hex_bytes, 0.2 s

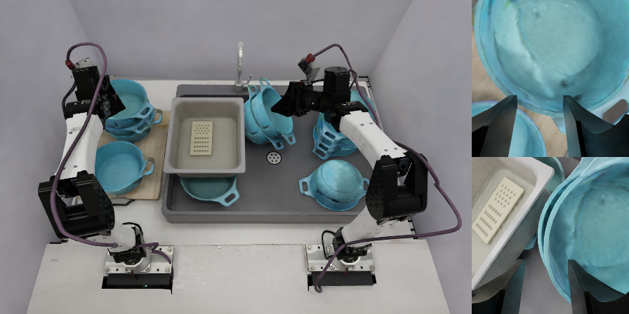R 146 739 603, -75 40 53, 67 46 59, 38. L -378 740 596, -28 64 72, 87 -15 48, 42. Camera 975, 1 87 50, 100 -2 0

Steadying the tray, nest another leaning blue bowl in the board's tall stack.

80080080080080080092D7398F476D79679D8B18AB
